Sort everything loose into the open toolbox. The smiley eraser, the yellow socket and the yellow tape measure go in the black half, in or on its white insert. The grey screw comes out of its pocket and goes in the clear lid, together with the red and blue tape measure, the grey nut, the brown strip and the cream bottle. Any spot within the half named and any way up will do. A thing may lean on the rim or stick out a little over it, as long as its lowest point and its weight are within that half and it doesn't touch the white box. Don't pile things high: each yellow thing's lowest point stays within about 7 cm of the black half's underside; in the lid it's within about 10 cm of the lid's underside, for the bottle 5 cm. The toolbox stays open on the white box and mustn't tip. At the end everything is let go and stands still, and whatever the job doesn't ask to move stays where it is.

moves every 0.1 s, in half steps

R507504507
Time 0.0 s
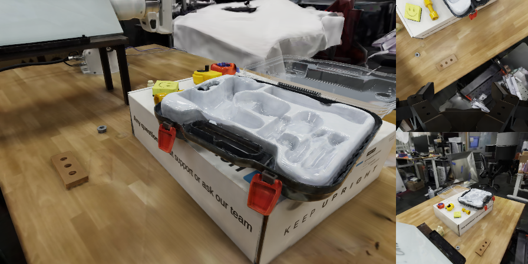C530 R443490336502600500516500401085

R527512525500504500500
R557528553500506500500
R592552587500510502500
R618582622500514502500
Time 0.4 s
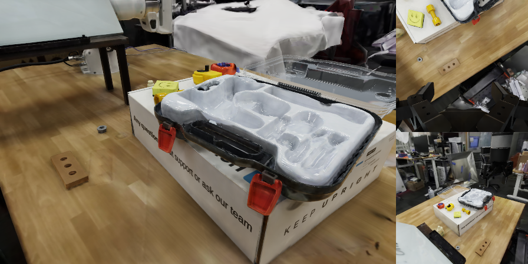C530 R449492342502600500514500401085

R638614654500516502500
R644648679500520502500
R609626646500516502500
R602650654500516502500
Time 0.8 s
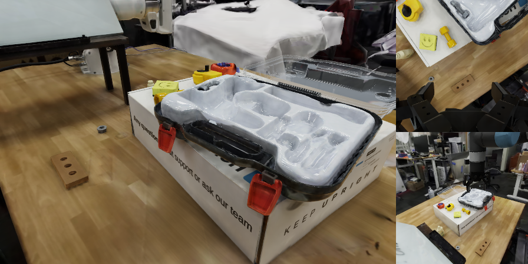C530 R465507360501600500507500400085

R588670658500516502500
R579692663500516502500
R556656628500514502500
R543656620500512502500
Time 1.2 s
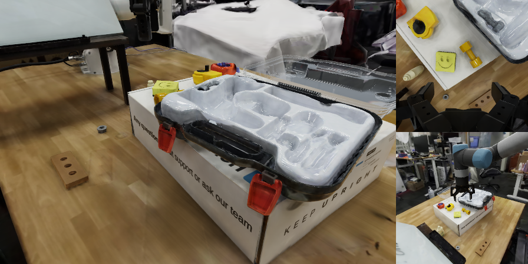C530 R475526378501600500501500400085

R529640599500512502500
R520616580500508502500
R511584555500506502500
R504554534
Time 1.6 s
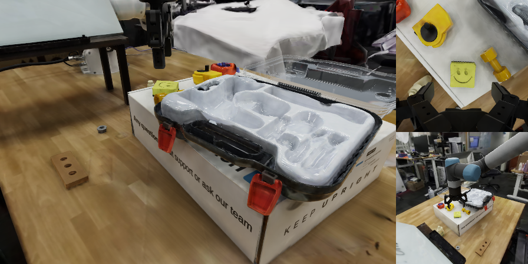C530 R478540388500600500497500400085

R500530518
R499516508
R499510504
R498506502
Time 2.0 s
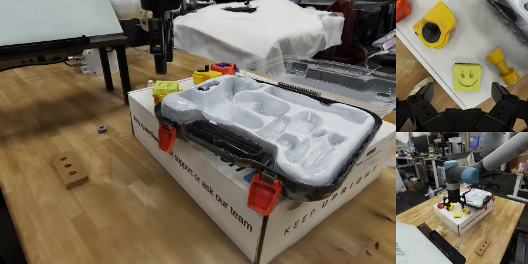C530 R478543390500600500496500400085

hold
hold
hold
hold
hold
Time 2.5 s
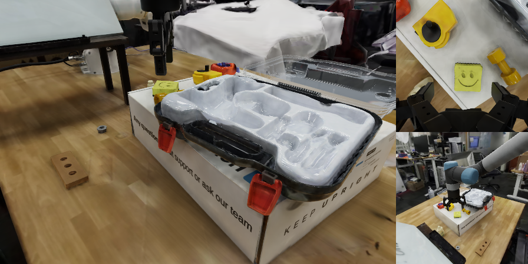C530 R478543390499600500496500400085

R499508494500502498485
R501520490500504500485
R500532486500506500485
R500540484498508500490
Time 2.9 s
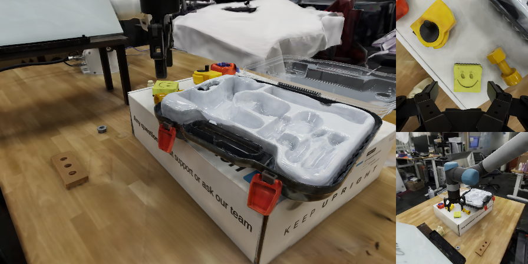C530 R478545390500600501495501400071

R500538484498508500500
R500536486498506500500
R501534490
R501532492
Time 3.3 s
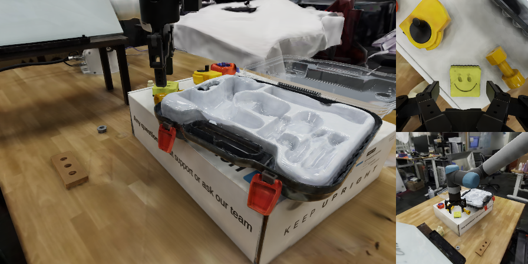C530 R478549389500600500493500400070

R501532494
R501526494
R501520494
R501514494
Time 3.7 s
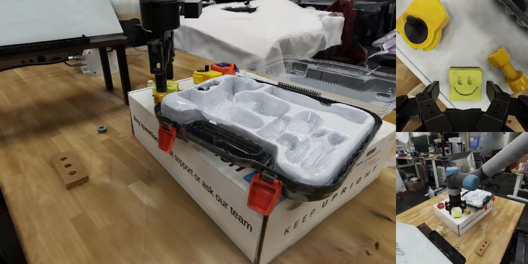C530 R478551389500600500493500400070

R501510494
R503506494500502500460
R503502494500500500460
R503498496500500500460
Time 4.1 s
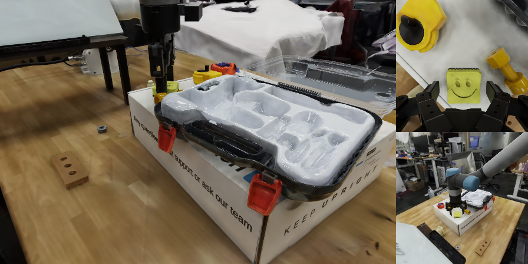C530 R478552388500600500492500400070

R502496498
R502494500500500500460
R500492502500500500460
R502476500500500500460
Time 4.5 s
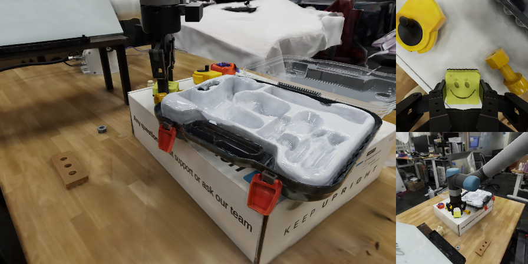C530 R479552388500600500492500400046

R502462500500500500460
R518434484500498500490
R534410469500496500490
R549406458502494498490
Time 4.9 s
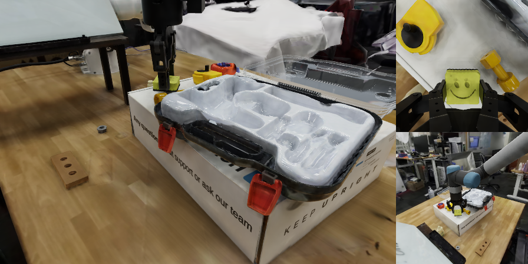C530 R480547386499600499492499400046

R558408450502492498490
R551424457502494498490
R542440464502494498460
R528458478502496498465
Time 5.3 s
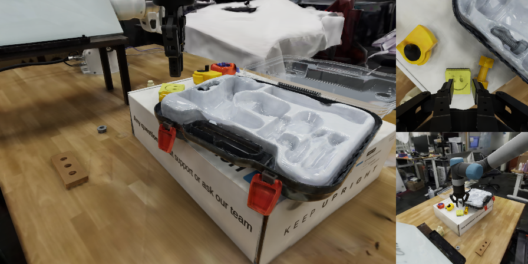C530 R486540380499600499495499400023

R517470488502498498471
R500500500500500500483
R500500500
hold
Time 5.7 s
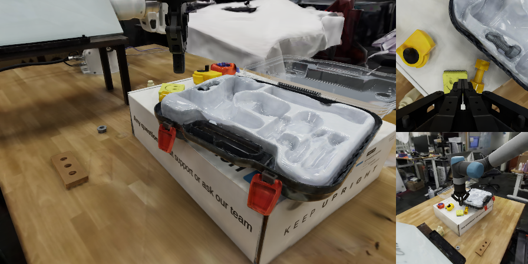C530 R487539379499600500495499400001

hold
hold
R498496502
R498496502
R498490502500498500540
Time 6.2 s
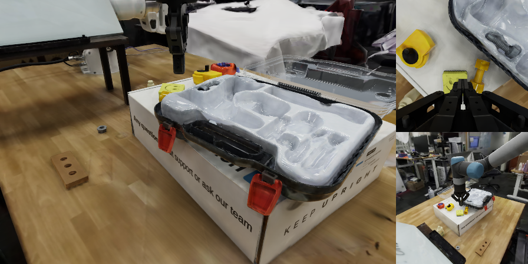C530 R487539379499600499495499400001

R498484502500498500540
R500480502500500500540
R500478502500500500540
R500480502502500498540
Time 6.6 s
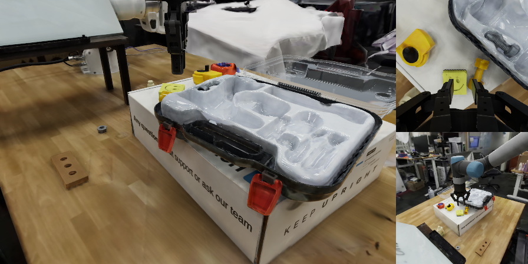C530 R487538379499600499495499400035

R500484504502500498540
R500486504502500498529
R500488504502500498529
R500490504502500498519
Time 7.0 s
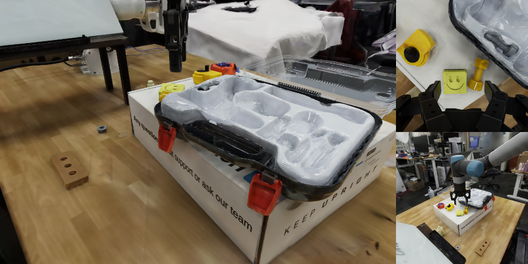C530 R487537379499600499495499400067

R500490502502500500505
R502492502
R500494502
hold
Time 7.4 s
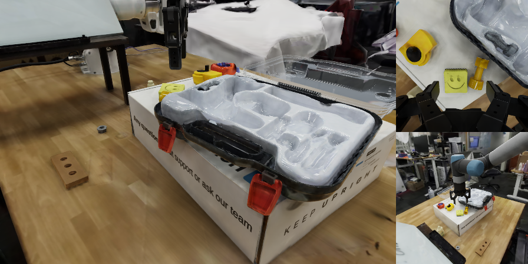C530 R487536379499600500495500400070

hold
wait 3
R502502498498498500500
R502504500498492500500
R500504500498484500500
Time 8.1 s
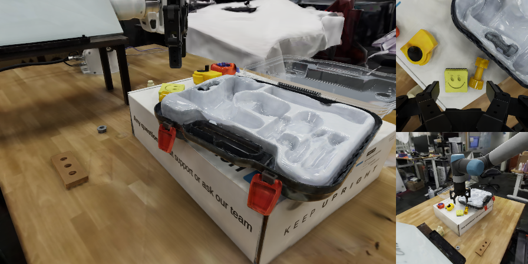C530 R487536379499600500496500400070

R498508502500474500500
R496510502500462500500
R495514505500452500500
R493516505500440500500
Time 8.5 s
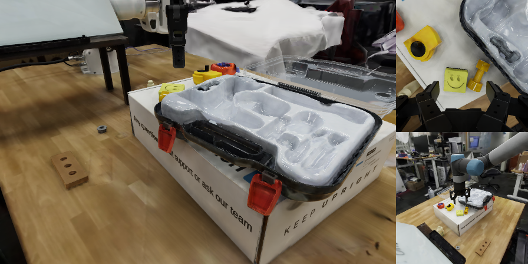C530 R487536379500600500510500400070

R491520507500432500500
R489522507500424500500
R489524507498418500500
R487524510498412500500
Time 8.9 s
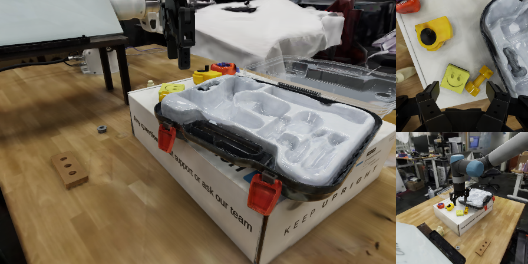C530 R487537380500600500539500408070

R487526510498410500500
R487526510498406500500
R487526508500406500500
R487526508500406502500
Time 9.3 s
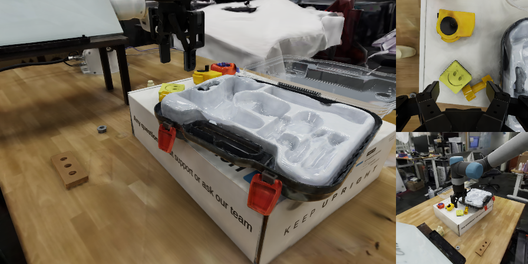C530 R486539381500600500571500429070

R485526508500408502500
R485526508498410502500
R485524508498414500500
R487524508498420500500
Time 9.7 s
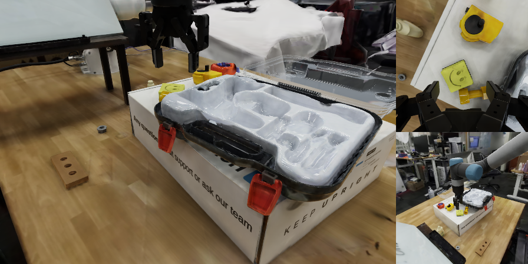C530 R485540382500600500590500457070

R487522506498426500500
R489522505500436500500
R488520503500444500500
R490518503500456502500
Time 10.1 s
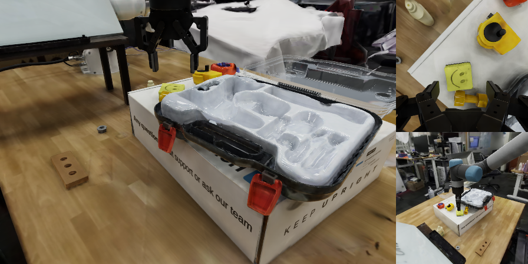C530 R484542383501600500599499487070

R490516503498468502500
R492514503498480502500
R492512501498488502500
R494512501498494500500
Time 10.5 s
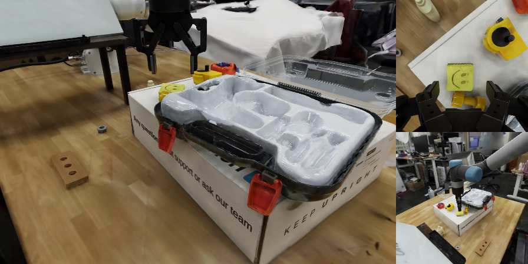C530 R484542383500600500600500497070

R494510501
R494510501
R494508501
R496508500
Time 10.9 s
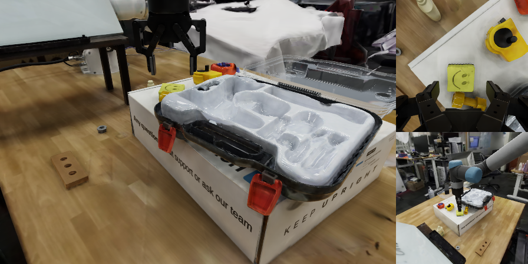C530 R483543383500600500600500499070

R498504500
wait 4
R500504500
R498516500500504500500
R496522500500506500500
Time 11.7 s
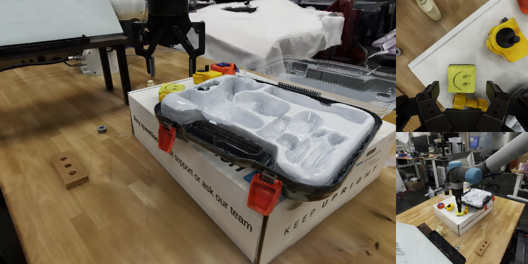C530 R483544383500600500600500499070

R496520500
R496516500
R498510500
R498504500
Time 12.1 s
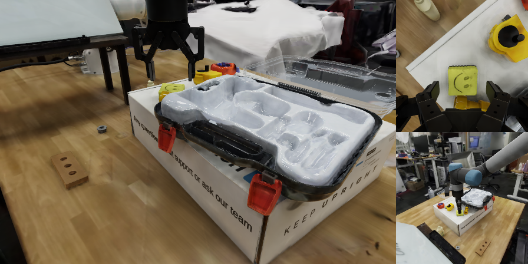C530 R482546383500600499600500496070

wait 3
R500510498
R502520498
R502526498
R502530498
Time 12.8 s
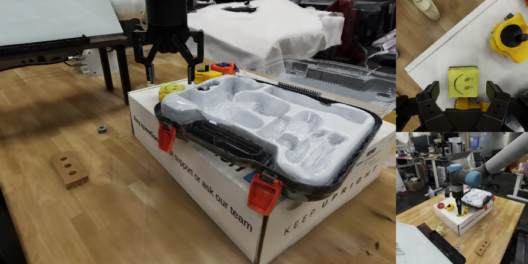C530 R482548383500600499600500496070

R502528498
R502528498
R502522498
R502516498
